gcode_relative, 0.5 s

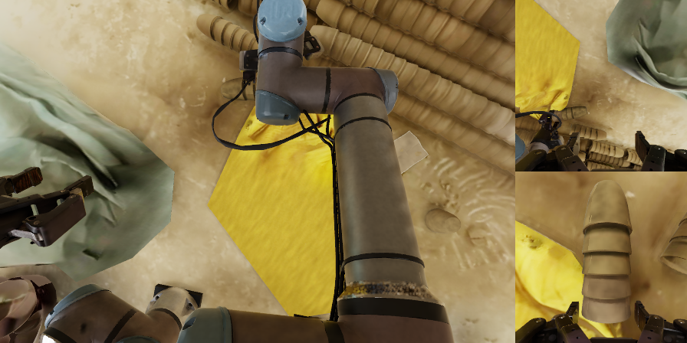R 678 4 44, 1 0 -100, 99 15 1, 71. L 379 252 421, 47 -1 -88, 1 100 0, 71. Camera 425 -35 744, 2 9 -100, 17 -98 -9

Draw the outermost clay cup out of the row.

T1 G91 G1 X0.2 Y-0.1 Z-5.0 A0.2 B0.1 C0.0 S77.4
T2 G91 G1 X0.0 Y0.0 Z0.0 A0.0 B0.0 C0.0 S77.4
